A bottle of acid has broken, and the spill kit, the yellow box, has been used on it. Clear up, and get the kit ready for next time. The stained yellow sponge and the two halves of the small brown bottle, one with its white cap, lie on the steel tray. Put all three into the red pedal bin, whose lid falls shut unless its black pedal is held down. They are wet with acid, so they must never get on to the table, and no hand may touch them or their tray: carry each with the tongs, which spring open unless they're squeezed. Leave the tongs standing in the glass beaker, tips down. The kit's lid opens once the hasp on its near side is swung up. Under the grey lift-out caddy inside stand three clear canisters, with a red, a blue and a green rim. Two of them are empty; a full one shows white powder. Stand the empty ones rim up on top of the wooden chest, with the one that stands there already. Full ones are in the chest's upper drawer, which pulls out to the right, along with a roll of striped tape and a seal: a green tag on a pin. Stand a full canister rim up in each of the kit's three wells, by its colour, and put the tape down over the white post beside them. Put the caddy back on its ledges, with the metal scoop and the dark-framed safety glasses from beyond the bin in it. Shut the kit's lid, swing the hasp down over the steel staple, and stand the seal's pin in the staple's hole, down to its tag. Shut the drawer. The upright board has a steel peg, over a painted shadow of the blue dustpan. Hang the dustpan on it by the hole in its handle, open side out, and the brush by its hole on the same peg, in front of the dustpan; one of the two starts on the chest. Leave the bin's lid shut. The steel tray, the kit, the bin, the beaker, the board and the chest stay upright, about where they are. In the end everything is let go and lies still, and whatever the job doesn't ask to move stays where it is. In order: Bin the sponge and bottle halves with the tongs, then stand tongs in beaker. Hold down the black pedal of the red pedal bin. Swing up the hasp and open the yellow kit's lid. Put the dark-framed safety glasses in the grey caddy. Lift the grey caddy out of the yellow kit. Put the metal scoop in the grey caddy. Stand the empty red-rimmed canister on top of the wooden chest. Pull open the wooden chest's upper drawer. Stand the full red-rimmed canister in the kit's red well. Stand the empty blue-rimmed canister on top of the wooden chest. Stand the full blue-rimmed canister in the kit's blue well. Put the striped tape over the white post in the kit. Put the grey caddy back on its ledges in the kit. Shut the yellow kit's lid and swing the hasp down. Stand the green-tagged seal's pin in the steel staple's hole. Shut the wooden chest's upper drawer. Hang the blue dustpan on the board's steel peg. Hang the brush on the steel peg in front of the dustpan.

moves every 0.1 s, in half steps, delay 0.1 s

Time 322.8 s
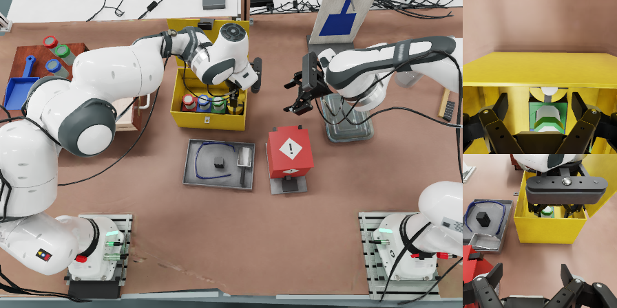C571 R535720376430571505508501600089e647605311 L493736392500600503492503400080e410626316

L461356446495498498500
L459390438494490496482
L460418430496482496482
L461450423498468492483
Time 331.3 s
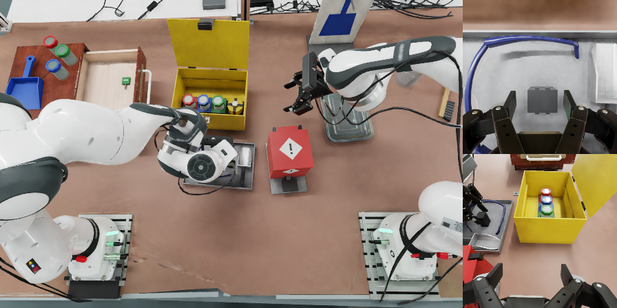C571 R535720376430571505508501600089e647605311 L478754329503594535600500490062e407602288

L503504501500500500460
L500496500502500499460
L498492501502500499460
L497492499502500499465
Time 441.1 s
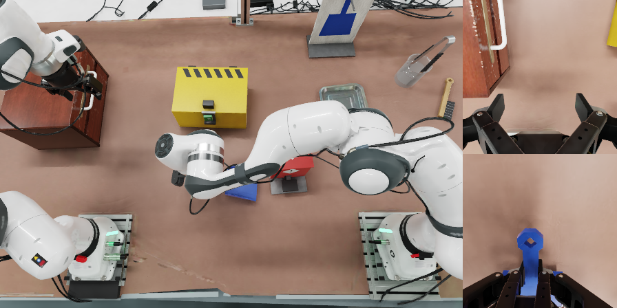C571 R479748311533594495511501599021e567641301 L381688361500600501600500500088e349592249

R511336504500510491490
R506336504500516491490
R502342504499520489490
R505350513500526491490
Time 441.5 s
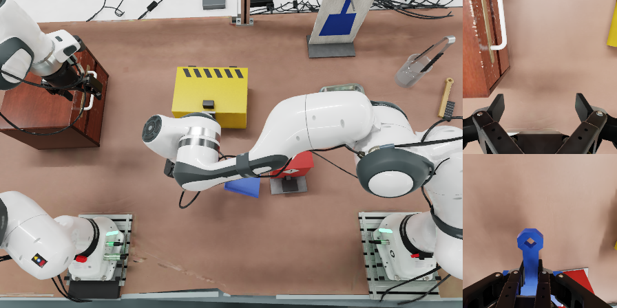C571 R481722311536593492517502598021e570632299 L381688361500600501600500500088e349592249

R508356521501530493490
R529374544504536498490
R549388565507538501490
R562422578509536504490
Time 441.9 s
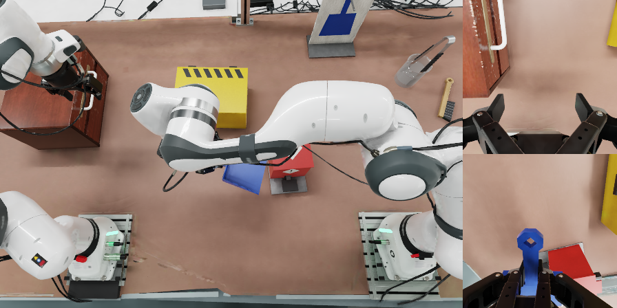C571 R484702315535593487532501595021e574627298 L381688361500600501600500500088e349592249

R575448581509530504490
R579470577512526505490
R560488553511520504490
R558492549511520504490
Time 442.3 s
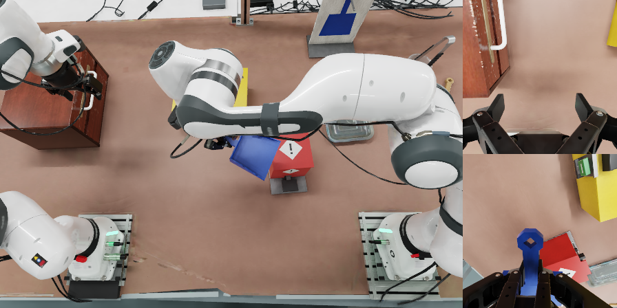C571 R494694328530594485545500589021e583618301 L381688361500600501600500500088e349592249

R559492551512520505490
R565488561511522508490
R555488551510518506490
R557484556510518506490
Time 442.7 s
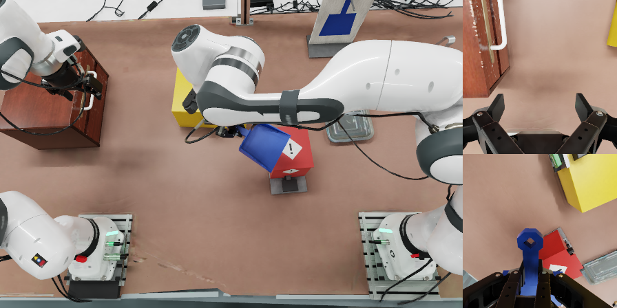C571 R502693336526596485553499585021e592611301 L381688361500600501600500500088e349592249

R558484558511518508490
R561482563512520510490
R551486553509516509490
R555482555509516509490
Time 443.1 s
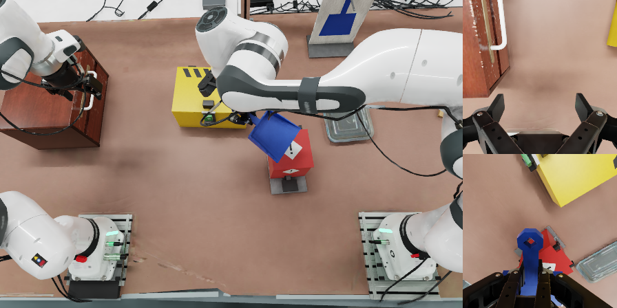C571 R510691345521597487561498579021e599605299 L381688361500600501600500500088e349592249

R554482558509516509490
R560480566510518511490
R548482554509514509490
R551480557509514509490
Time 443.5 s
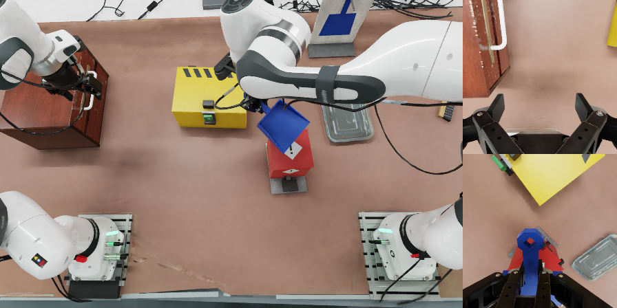C571 R518689353516598489569497573021e605601297 L381688361500600501600500500088e349592249

R552478559509514509490
R558476565510516511490
R548478554509512509490
R550480555509512509490
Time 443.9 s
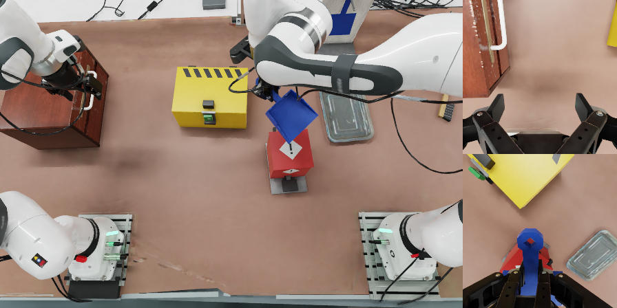C571 R526687362511599491575497566021e609598295 L381688361500600501600500500088e349592249

R552480559512512510490
R558480565513514512490
R548482554510510511490
R552484554512512510490
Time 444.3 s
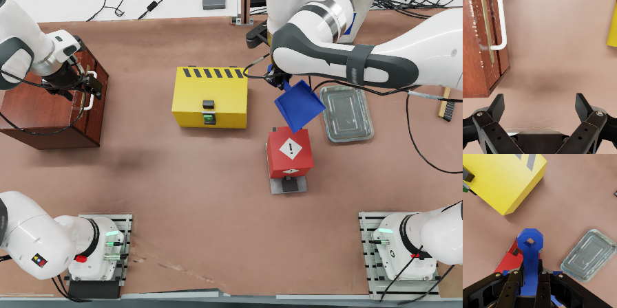C571 R534686371507600495581498559021e613596292 L381688361500600501600500500088e349592249

R555486555514512511490
R561486563517514512490
R552486550513512509490
R555488551515512508490
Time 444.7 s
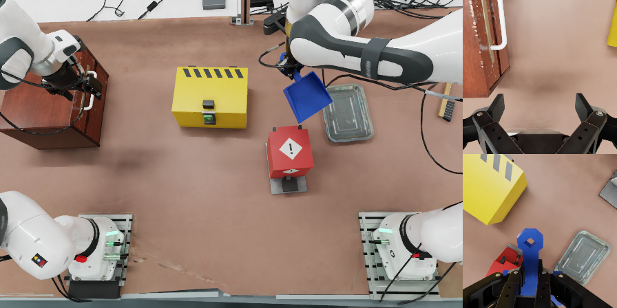C571 R543686379502600500586498552021e617594290 L381688361500600501600500500088e349592249

R556490553518512509490
R561494559521514510490
R552492545518512509490
R557494545518514509490
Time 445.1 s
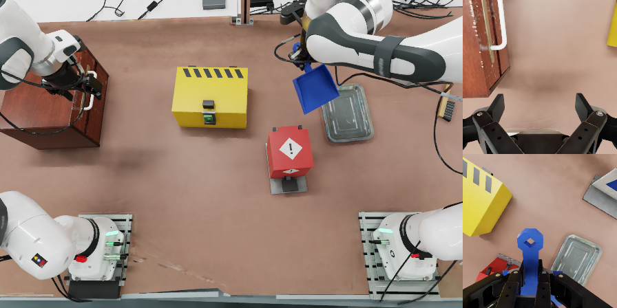C571 R551687387499600508589497545021e620593287 L381688361500600501600500500088e349592249

R558496549521514510490
R566498554524516508490
R553498543520514508490
R556500544521516507490
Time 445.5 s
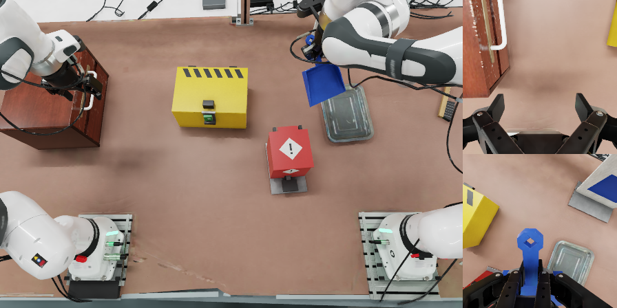C571 R561689395495598517593498538021e622592284 L381688361500600501600500500088e349592249

R559502546525518505490
R567504553528518506490
R556500544524514503490
R560500544526514503490
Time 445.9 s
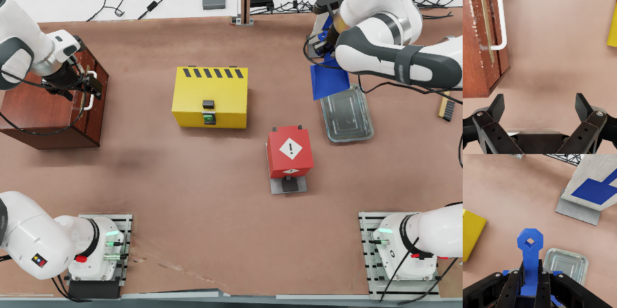C571 R568692401493596527595498530021e624591282 L381688361500600501600500500088e349592249

R562500547528516502490
R568502555530518503490
R555500542523514502490
R556500544524514503490
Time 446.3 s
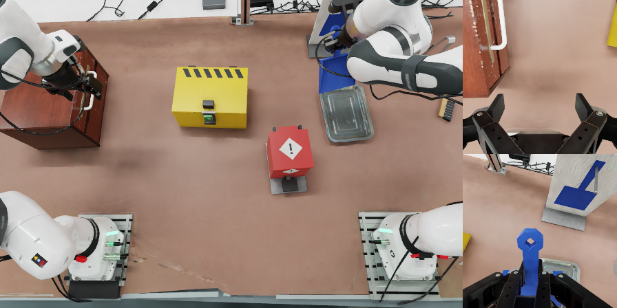C571 R578695407494592538598498521021e626591282 L381688361500600501600500500088e349592249

R557500550524514503490
R564504560530516505490
R546502546521512503490
R545508549522512504490
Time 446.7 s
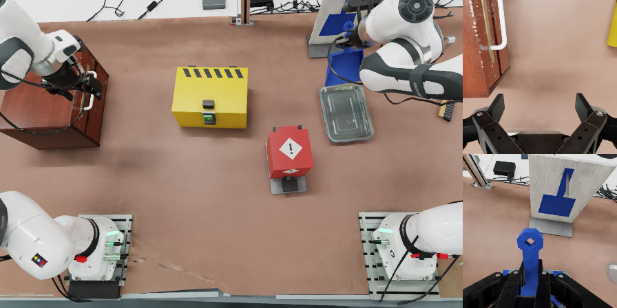C571 R590697414496586551599498511021e628591283 L381688361500600501600500500088e349592249

R545512558522512504490
R532510554521510505490
R521514550515506504490
R508514547513502503490
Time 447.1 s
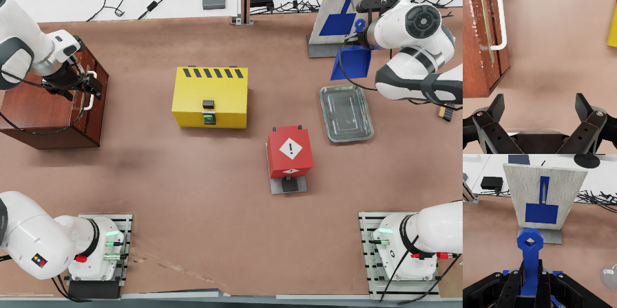C571 R598699418498581558600499504021e629591286 L381688361500600501600500500088e349592249

R502510548513502503490
R503506555514502502490
R501506560514500502490
R496510563513500500490
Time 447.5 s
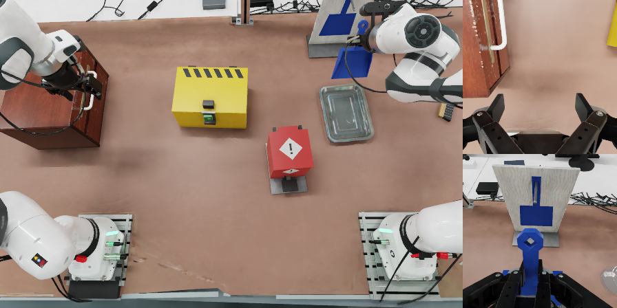C571 R600701420499578562600501501021e630592289 L381688361500600501600500500088e349592249

R490512564513498500490
R485514564513498500490
R482518570515496499490
R481524577517496498490
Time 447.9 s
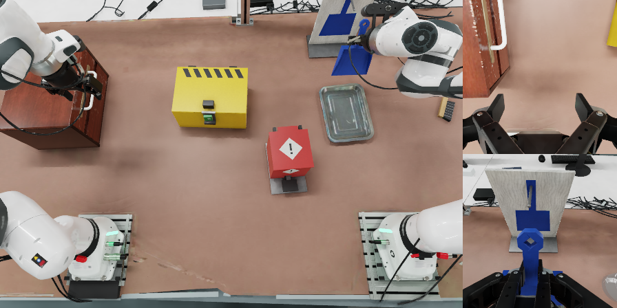C571 R602703424499575566600501500021e630594294 L381688361500600501600500500088e349592249

R482518570513496498490
R481516568513496498490
R480516566513494498490
R481508556513496498490
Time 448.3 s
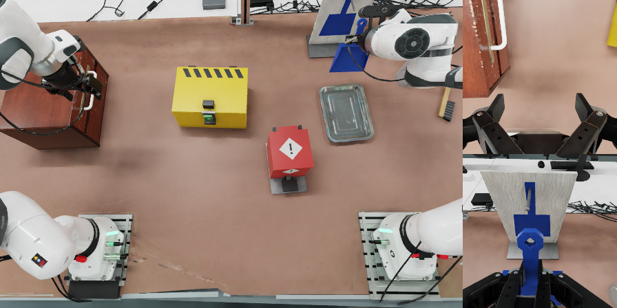C571 R601707429499572570600501500021e629597300 L381688361500600501600500500088e349592249

R484506557511496499490
R483506556510496497490
R483504551510496497490
R483504551509496495490
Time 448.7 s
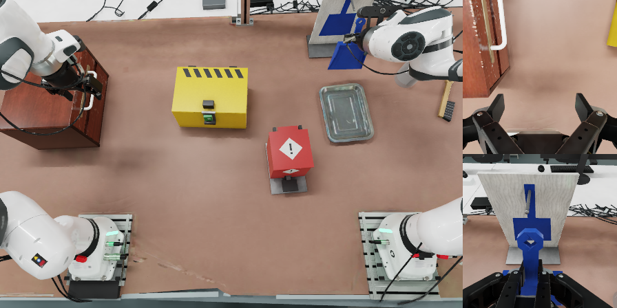C571 R601709432499569572600502500021e629599304 L381688361500600501600500500088e349592249

R483504551509496495490
R485502550509496495490
R485502550509496495490
R487502549509496495490
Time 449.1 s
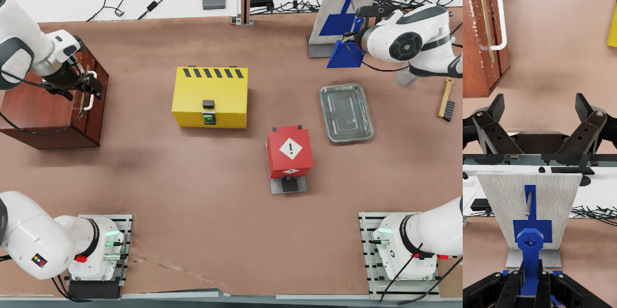C571 R601710435498569573600502500021e628601306 L381688361500600501600500500088e349592249

R487500545509496495490
R489500541507496496490
R490498539507498496490
R493496535507498496490
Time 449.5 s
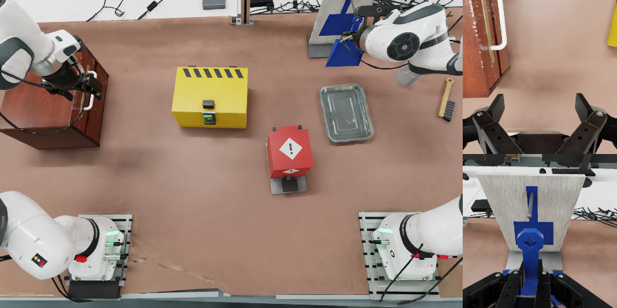C571 R600710436498568573600502501021e628602308 L381688361500600501600500500088e349592249

R492496533507498496490
R492496533507496496490
R493498530505498497490
R494500523
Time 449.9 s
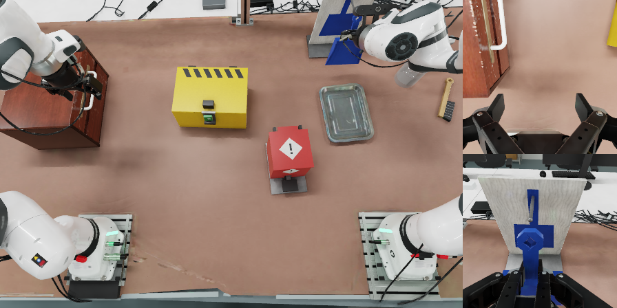C571 R600710438498566575600501501021e628602309 L381688361500600501600500500088e349592249

R497502513
hold
hold
R502496495
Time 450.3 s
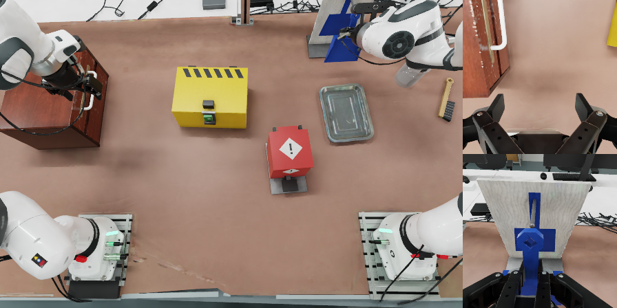C571 R599710441498566575600501502021e628604311 L381688361500600501600500500088e349592249

R502496495
R502496495
R502496495
R502496495
R502496495
R502496495
R502496495
R502496495
R502496495
R502496495
R502498495
R501502493
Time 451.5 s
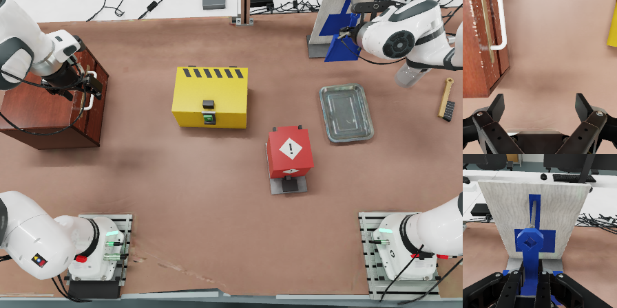C571 R599710441498565576600501502021e628603310 L381688361500600501600500500088e349592249

R502502495
R501502497
hold
hold
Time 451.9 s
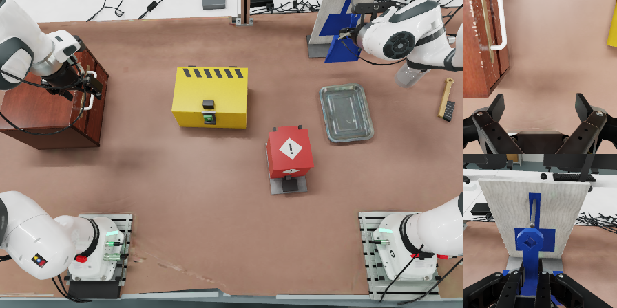C571 R599710440498566575600500502021e628603310 L381688361500600501600500500088e349592249

hold
R500500504
R500502509
R498502514
R498502519
R497502521
R496504527498498501490
R495504530
R494506532
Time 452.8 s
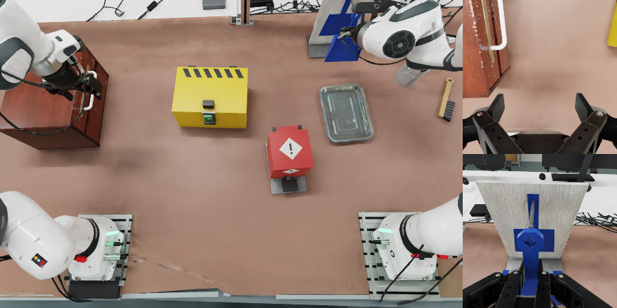C571 R600709441499566575600501500021e628603310 L381688361500600501600500500088e349592249

R491510531
R489514532
R490516534
R489518535
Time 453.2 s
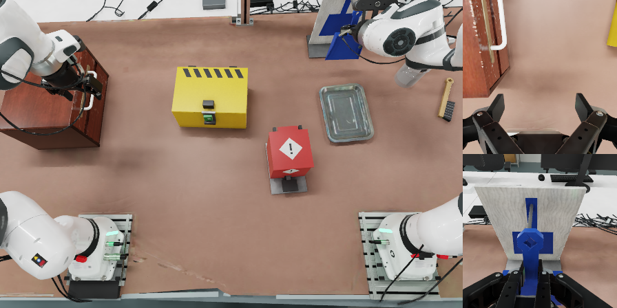C571 R600708442500565576600501500021e628603310 L381688361500600501600500500088e349592249

R489518537
R487518536
R487518536498494501490
R487518536498494501490
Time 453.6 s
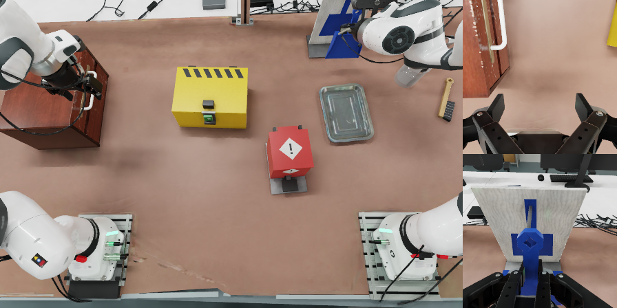C571 R600709444500565576600501499021e628604312 L381688361500600501600500500088e349592249

R487518536498494501490
R487518536498494501490
R487518536498494501490
R487518536498494501490
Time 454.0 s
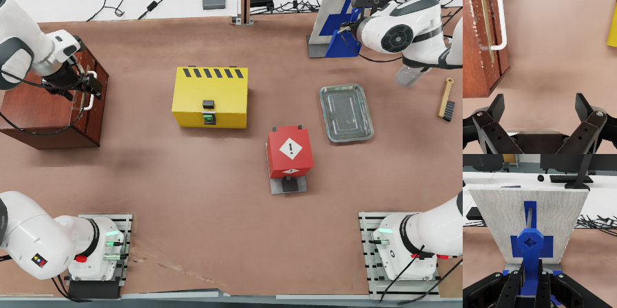C571 R600709446500565576600501499021e627605313 L381688361500600501600500500088e349592249

R489516535498494501490
R490514534
R491512531
R493512530
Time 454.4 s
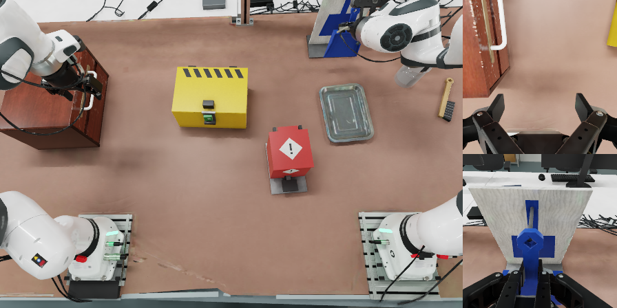C571 R599710446499566575600501500021e627606314 L381688361500600501600500500088e349592249

R494510528
R494510528
R494510523
R494508519
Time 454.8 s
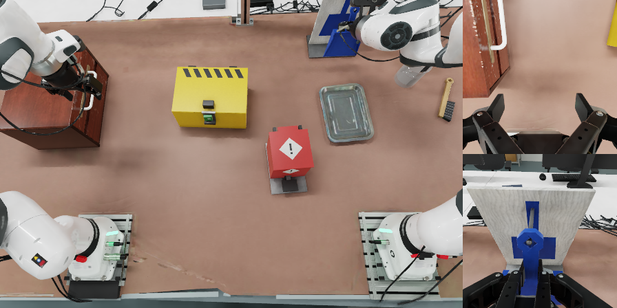C571 R599711449498566575600501501021e627607315 L381688361500600501600500500088e349592249

R494506510
R496504500
R497500495
R498500492
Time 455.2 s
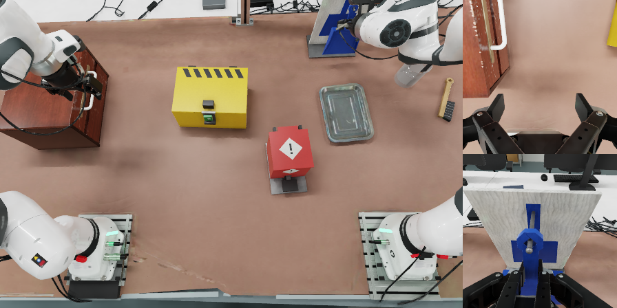C571 R599711451498566575600501502021e627609317 L381688361500600501600500500088e349592249

R498500492
R498500492
R498500492
R498500492
R498502505
R497502520
R497504530
R500506540
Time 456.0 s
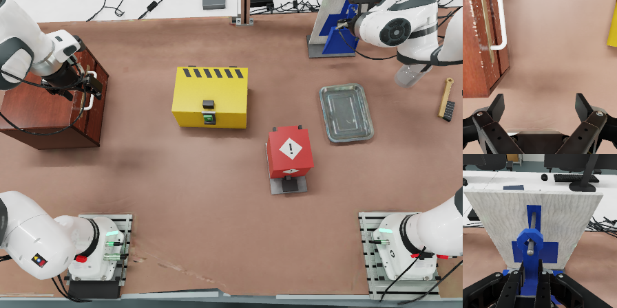C571 R598711452498566575600502502021e627610318 L381688361500600501600500500088e349592249

R500506545
R500506545
R498506541
R498504537
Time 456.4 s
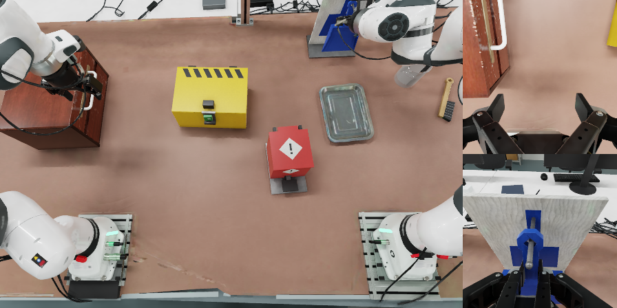C571 R598712455498567575600501502021e627611320 L381688361500600501600500500088e349592249

R499504530
R500504522
R500504518
R501504515
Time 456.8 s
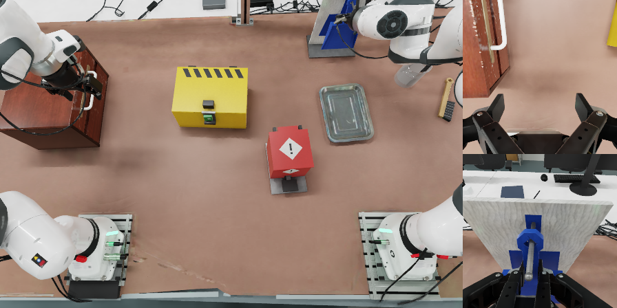C571 R598712458498566575600501502021e627613321 L381688361500600501600500500088e349592249

R501504515
R501504515
R500504513500500500530
R501502511500500500530
R500502504500500500530
